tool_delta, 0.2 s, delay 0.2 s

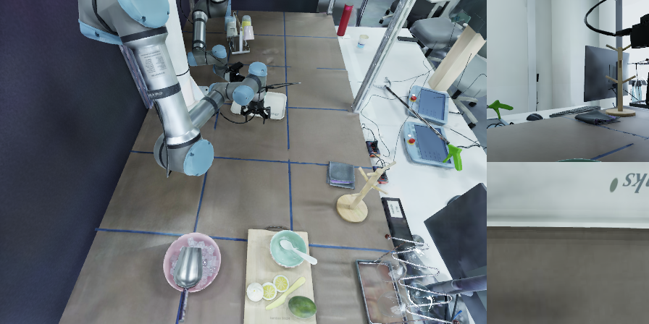R 61 932 917, 0 100 1, 98 0 -20, 87. L 71 921 1146, 73 2 -68, -68 0 -73, 87. Camera 1006, 0 82 58, 100 0 0

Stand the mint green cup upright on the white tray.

R500500500500500500499 L527500475500500500501
